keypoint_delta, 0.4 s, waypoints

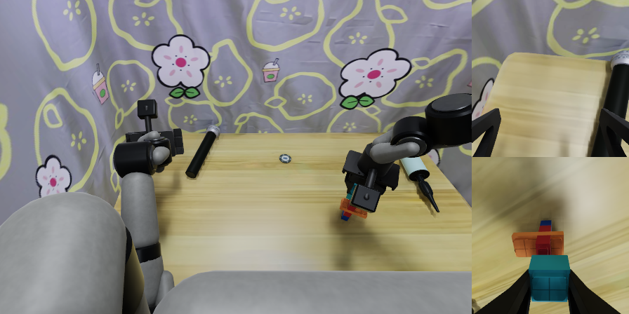R 288 456 325, 4 100 2, -87 2 49, 31. L -212 442 490, -11 55 83, 99 0 13, 89. Base. Camera 569, 0 72 69, 100 0 0

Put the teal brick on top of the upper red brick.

R504507501469501513522499483 L500500500500500500500501500
